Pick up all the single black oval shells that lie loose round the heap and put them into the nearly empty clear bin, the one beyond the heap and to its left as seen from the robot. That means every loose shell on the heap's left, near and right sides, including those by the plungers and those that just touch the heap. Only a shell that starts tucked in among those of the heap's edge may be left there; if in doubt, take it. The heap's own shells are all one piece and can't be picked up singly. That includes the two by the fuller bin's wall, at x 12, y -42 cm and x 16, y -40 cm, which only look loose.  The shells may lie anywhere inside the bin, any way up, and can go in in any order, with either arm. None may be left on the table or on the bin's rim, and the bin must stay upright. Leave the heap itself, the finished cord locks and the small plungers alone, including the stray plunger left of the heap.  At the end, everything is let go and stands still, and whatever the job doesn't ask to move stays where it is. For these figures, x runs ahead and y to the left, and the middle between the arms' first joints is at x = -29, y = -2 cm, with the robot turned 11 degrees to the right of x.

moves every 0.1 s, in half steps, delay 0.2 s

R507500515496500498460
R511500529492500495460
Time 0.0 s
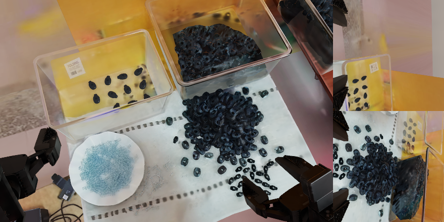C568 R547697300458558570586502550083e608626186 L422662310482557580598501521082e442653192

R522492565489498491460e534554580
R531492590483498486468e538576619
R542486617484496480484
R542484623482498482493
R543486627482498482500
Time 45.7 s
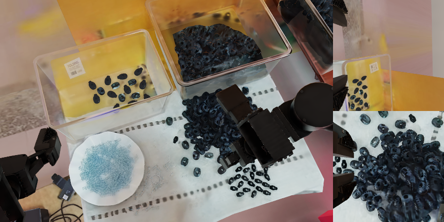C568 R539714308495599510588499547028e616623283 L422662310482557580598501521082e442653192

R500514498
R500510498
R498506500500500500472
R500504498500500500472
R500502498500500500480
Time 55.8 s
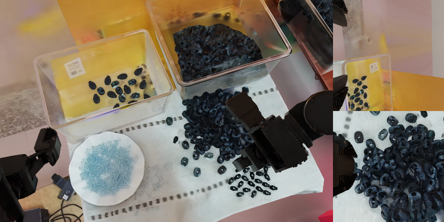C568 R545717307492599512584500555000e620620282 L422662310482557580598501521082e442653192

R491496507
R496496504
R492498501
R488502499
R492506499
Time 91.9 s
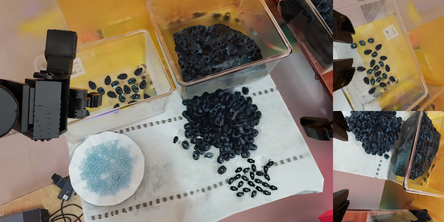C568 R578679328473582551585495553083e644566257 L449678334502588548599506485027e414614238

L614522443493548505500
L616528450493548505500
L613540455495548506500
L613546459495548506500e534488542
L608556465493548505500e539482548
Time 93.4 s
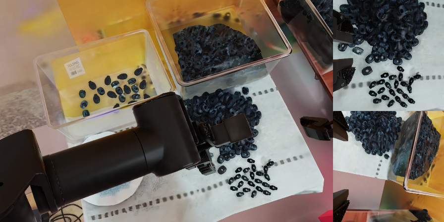C568 R578679328473582551585495553083e644566257 L520711310530594514527506404027e444613261

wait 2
L506516501500506500500
L510532503502512500500
L508532503502508502500
L504524500
L506514501
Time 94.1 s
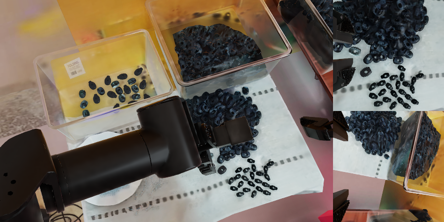C568 R578679328473582551585495553083e644566257 L521716311530594514521507403027e446614261

L502510498e503520490
L502506498498500500473e501518490
L502502498498500498473
L500500502500500500481
L500500500500500500483
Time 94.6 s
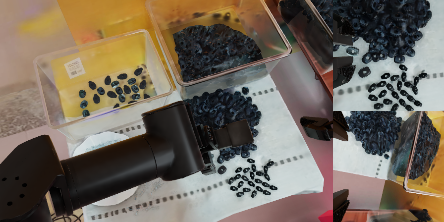C568 R578679328473582551585495553083e644566257 L522718310530595513521507402019e448616260

L500500500500500500483
L500500500500500500483
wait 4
L498480498
L496460498
L469426511504496504490
L442406520505496507490
L416402532507496507490
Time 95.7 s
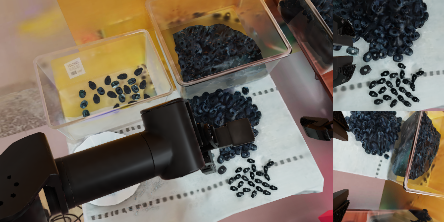C568 R578679328473582551585495553083e644566257 L521713310529595513521507402017e445614260

L398410534505496509490e431448487
L388420535505494511490e432448481
L389422539507494509490
L386428537507496509490
L380432538507496509490
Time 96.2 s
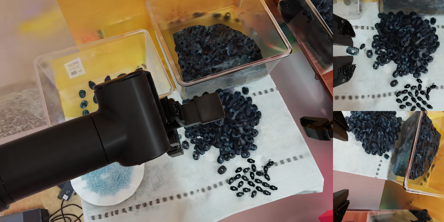C568 R578679328473582551585495553083e644566257 L498692316521596517524512404017e430601258

L378442538505496509490
L375448541507494511490
L371460541505494511490
L367468541505494511490
L365490544505494511490
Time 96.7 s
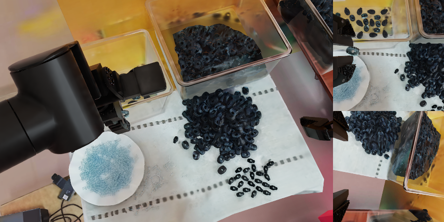C568 R578679328473582551585495553083e644566257 L467677326513597522526518405017e416587251

L369508545505494511490e480506478
L389550547505494511490e498534496
L415586550503494508490
L452618541501496508490
L474628542503496508490
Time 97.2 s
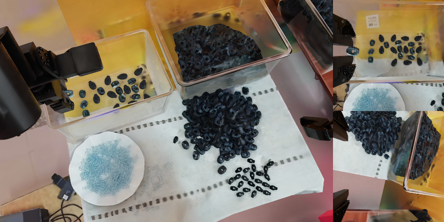C568 R578679328473582551585495553083e644566257 L436679338504596528528526408017e413587247

L491632533501496506490
L493626531501496506490
L496596522
L499568512
L497530506500498502514
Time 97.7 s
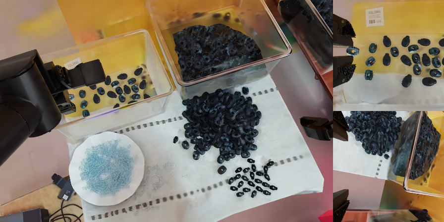C568 R578679328473582551585495553083e644566257 L431709349497595530530530409017e427604256

L500510500500500500510
L500500502500500500508
hold
hold
hold
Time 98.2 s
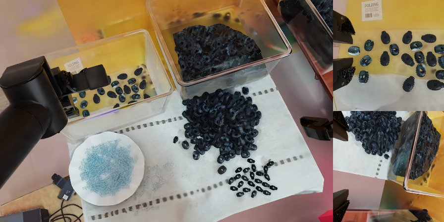C568 R578679328473582551585495553083e644566257 L430715350496595530530530409026e433609257

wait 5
L500482496
L501464492
L499422490502492496500
L499392486503482492500
L505370488503476488500
L512366485503472486500
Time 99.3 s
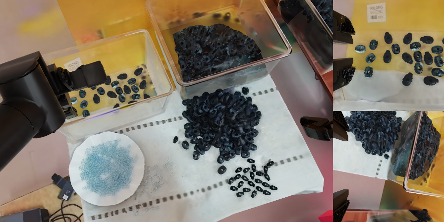C568 R578679328473582551585495553083e644566257 L430706347496596529535528411026e426603255

L533374473503470486500
L554386463503470488500
L589424455503472486500e495514491
L608454451503470486500e512556499
L625496442502470482500
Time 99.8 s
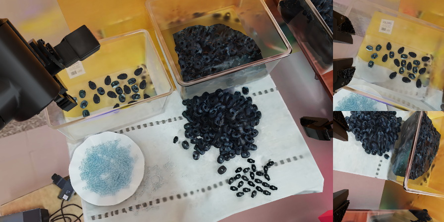C568 R578679328473582551585495553083e644566257 L437677338497596529561525424026e417592251

L632510447502472482500
L628528445498470482500
L630532443500464482500
L649548437498460480500e539574494
L662562432496456478500e536576486
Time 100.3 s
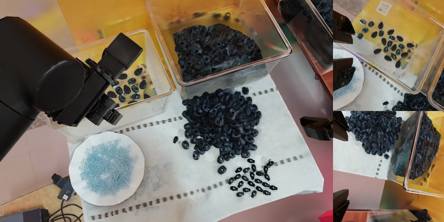C568 R578679328473582551585495553083e644566257 L461677327499595532578520441026e423607252

L652578427494452479500e542584478
L636588429492458483500e547588473
L618584444495470485500
L607574461499470486500
L596578462499472486500
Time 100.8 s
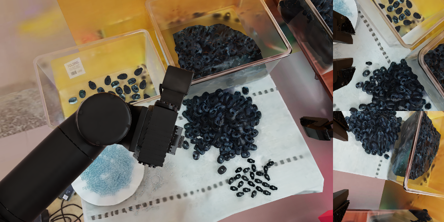C568 R578679328473582551585495553083e644566257 L494692315502595532596507471026e433624248

L586580465499474488500
L550566479499480492500e530530483
L521552490497488494500e513510493
L498526504
L498508502
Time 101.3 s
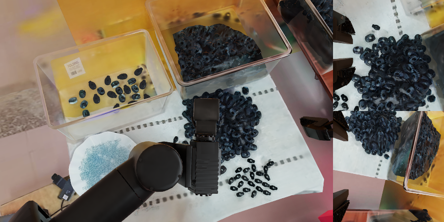C568 R578679328473582551585495553083e644566257 L514710308505594532600497493026e445638242

hold
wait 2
L499514506502498500500
L501528510502494500500
L501528506
L502520504
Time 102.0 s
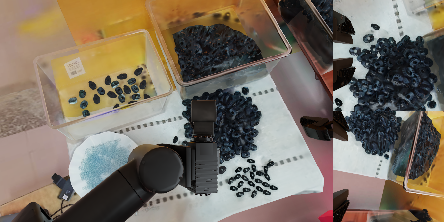C568 R578679328473582551585495553083e644566257 L514714309505594533600496496026e446639241

L499514506
L500510504
L500504502500500500474e497492510
L500500502500500500474e495492508
L496498504500500502482
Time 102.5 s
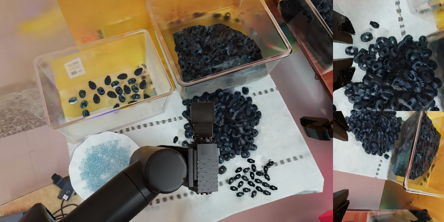C568 R578679328473582551585495553083e644566257 L515719310504594533600496497022e448639242

L496500502500500500485
L498498502500500500485
L498498502500500500485
hold
hold
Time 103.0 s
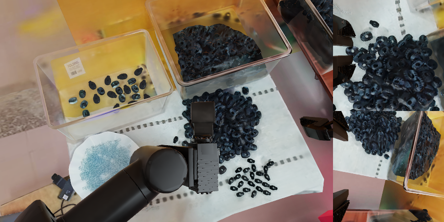C568 R578679328473582551585495553083e644566257 L515719310504594533600496497016e447638242

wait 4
L498482498
L498462498
L481430508500496500490
L462410514498492500490
L438404532498490498490
L421410540500490498490
L407416549500488500490
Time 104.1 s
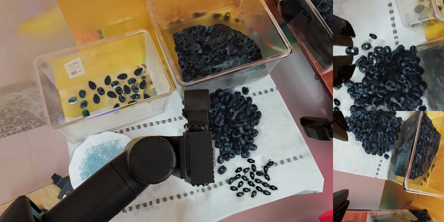C568 R578679328473582551585495553083e644566257 L509704311503595531600497501016e442635244

L407422549498490500490e440434520
L402428552500488500490e440426520
L392432553500488502490
L392446551498488500490
L390452557500488498490
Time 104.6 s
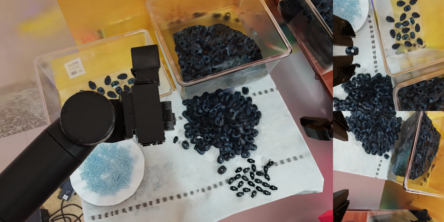C568 R578679328473582551585495553083e644566257 L486684322501596529599496510016e428621247

L385474559498488500490
L385490561498488500490e490448519
L404536552498488500490
L421576544498488502490
L459612526494490501490
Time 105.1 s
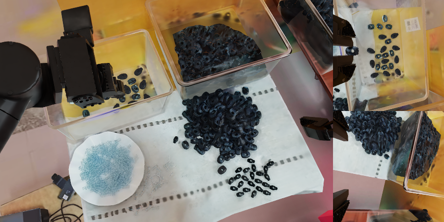C568 R578679328473582551585495553083e644566257 L458678336500596528598494520016e424610251

L482622516496490502490
L499624510496492502490
L498622504496492502490
L500588504
L498560500
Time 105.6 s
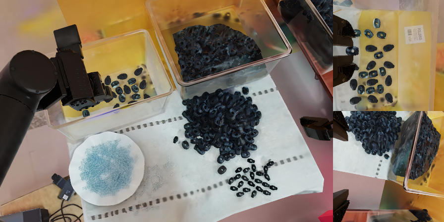C568 R578679328473582551585495553083e644566257 L451706343498597526596494528016e434612257

L498528502500500502517
L498508500500500502517
L498502500500500500514
L498502500500500500506
hold
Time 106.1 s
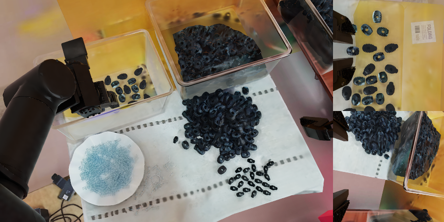C568 R578679328473582551585495553083e644566257 L451716344498597525595495530028e443614260

hold
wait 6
L500480498
L500460496
L501422492502514500500
L503394490504530500500
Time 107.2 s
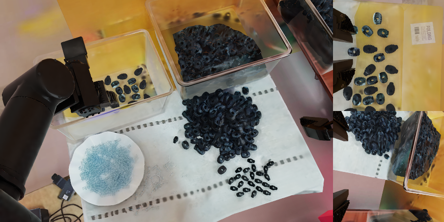C568 R578679328473582551585495553083e644566257 L450713343497597525595496529031e440613259

L503372490506544501500
L503366486506550503500
L523374472506552503500
L542388458508552503500
L575434439506552503500e468488479
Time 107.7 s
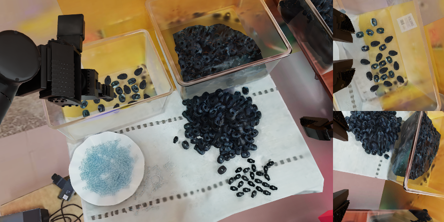C568 R578679328473582551585495553083e644566257 L452686339505596526600496496031e426604255

L592472429506552503500
L606514426504554502500
L607536435506552503500
L608560451504552502500
L607578461502554502500e534516520
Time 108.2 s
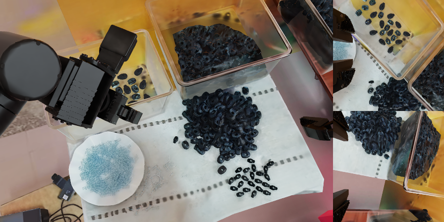C568 R578679328473582551585495553083e644566257 L476677322516595527584501446031e422602253

L595590478504554502500e540510526
L588596489506554505500
L573600493506550505500
L567600493504548504500
L531582495504532504500
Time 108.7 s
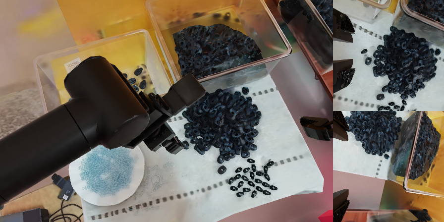C568 R578679328473582551585495553083e644566257 L502699318527594520549504413031e431606257

L512560497502518502500
L498532500500508502500
L502510496e502514496
Le499510494
L504500498
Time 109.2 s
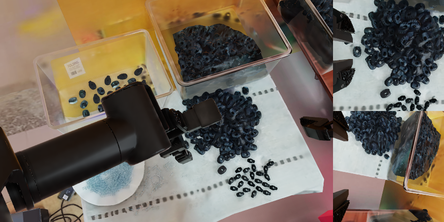C568 R578679328473582551585495553083e644566257 L505712318528595517534507406031e438609260

hold
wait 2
L506512503
L512528505500502500500
L512530501
L508524499
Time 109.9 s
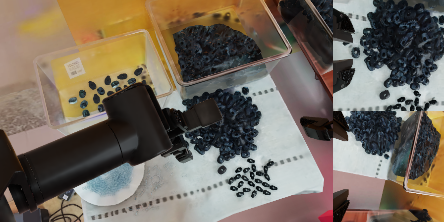C568 R578679328473582551585495553083e644566257 L506714319528594517534507406031e438611260

L502516500
L502512498e503516492
L502506498500502500469e501514494
L502502498500500498469
L498500500500498500478
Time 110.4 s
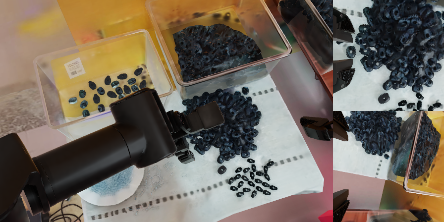C568 R578679328473582551585495553083e644566257 L508718319528595517532507406027e442614259

L500500498500500500480
L502500498500500500480
L502500498500500500480
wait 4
L500482498
L498464498
L476432504502500502490
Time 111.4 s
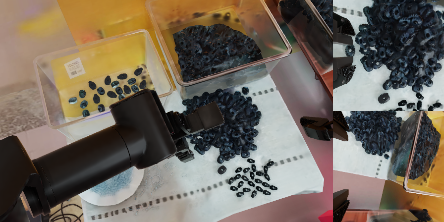C568 R578679328473582551585495553083e644566257 L508718318528595516533507406021e440614259

L456410501501500506490
L429404503503500506490
L415408501503500506490e432448479
L398416500501498508490e431448471
L401418502501498508490
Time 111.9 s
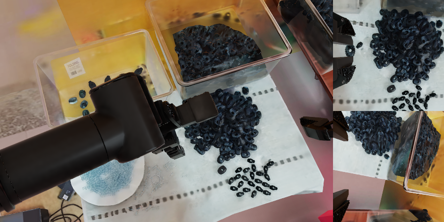C568 R578679328473582551585495553083e644566257 L498700316525596516532508405021e431604258

L392426513501498508490
L387434521503500508490
L382448534503500508490
L385458543501498508490
L382470556501498510490
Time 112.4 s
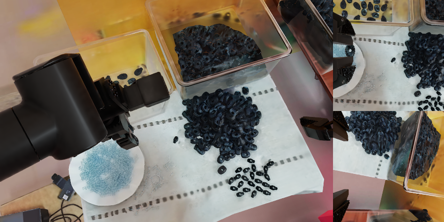C568 R578679328473582551585495553083e644566257 L472682318519597516531510406021e416590251

L385480565501498510490
L386498569501498510490e504500504
L392512571501498508490e513516511
L413552559501498508490
L429582549499498508490
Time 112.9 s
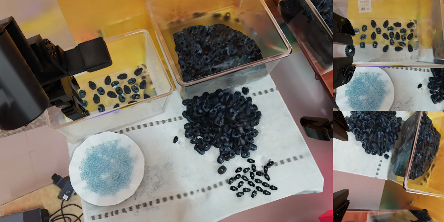C568 R578679328473582551585495553083e644566257 L444677334511598517531512406021e414584249

L461612524497500508490
L481624510499498508490
L502626500497500506490
L504618498497500506490
L504586498
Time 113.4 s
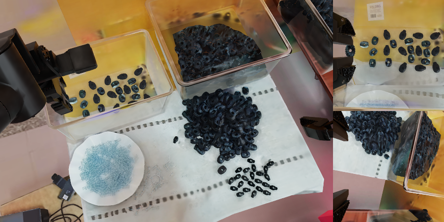C568 R578679328473582551585495553083e644566257 L432700343505598518531515406021e424597256

L501560494
L496528500500500502514
L496510500500500500507
L498500502500500500505
hold
